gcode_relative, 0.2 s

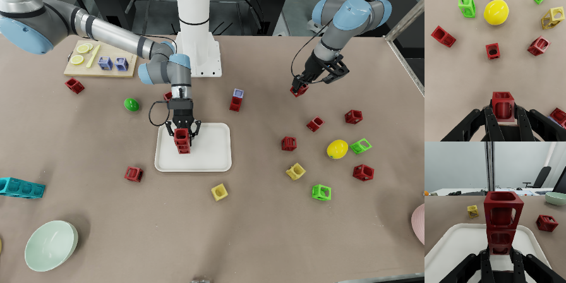R 518 -54 49, 82 0 -58, 0 -100 0, 45. L 302 444 114, 0 1 -100, 42 -91 -1, 45. Camera 804 10 700, -41 7 -91, 5 100 5

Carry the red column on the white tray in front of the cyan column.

T1 G91 G1 X0.6 Y-1.7 Z10.2 A0.0 B0.0 C0.0 S5.1
T2 G91 G1 X0.0 Y0.0 Z0.0 A0.0 B0.0 C0.0 S5.2
